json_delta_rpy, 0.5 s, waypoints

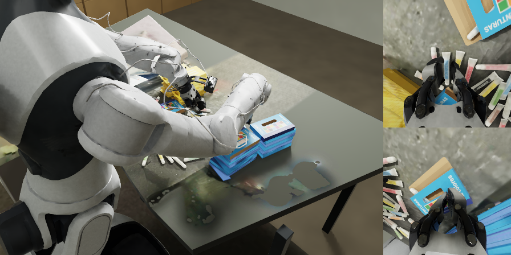R 564 -64 28, 18 34 -92, 46 -86 -23, 0. L 519 100 27, 31 -38 -87, -84 -54 -7, 12. Camera -187 -634 844, 50 55 -67, 74 -67 0

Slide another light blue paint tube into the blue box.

{"right": {"position": {"x": 0.2, "y": 0.0, "z": 0.1}, "rotation": {"roll": 0.0, "pitch": -0.1, "yaw": -0.1}}, "left": {"position": {"x": 5.4, "y": -7.8, "z": -15.0}, "rotation": {"roll": 0.1, "pitch": 0.0, "yaw": 0.0}, "grip": 0.09}}
